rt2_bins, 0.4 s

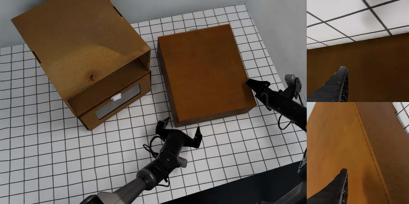R 403 -422 103, 81 38 -44, -19 -54 -82, 100. L 342 -149 52, 63 -48 -61, 55 83 -8, 100. Camera 85 11 968, 37 -8 -92, -22 -98 0

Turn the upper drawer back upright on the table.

0 120 134 124 131 130 136 0 126 125 129 125 132 126 1
